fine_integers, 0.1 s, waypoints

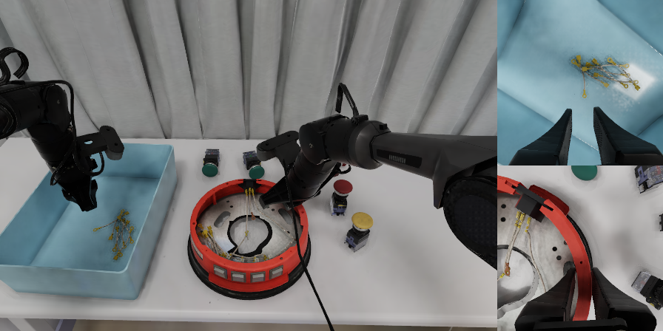R 452 -101 62, 32 12 -94, 47 -88 5, 18. L 431 284 91, 8 2 -100, -84 -54 -8, 23. Camera -2 -16 552, 75 0 -66, -1 -100 -1
45152,-10065,6175,-29671,-7522,-5335,1755,43120,28387,9073,-27055,14769,-891,2276

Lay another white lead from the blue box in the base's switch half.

44948,-10406,5707,-29793,-7197,-4830,1269,43868,28355,3822,-27927,14422,233,2366
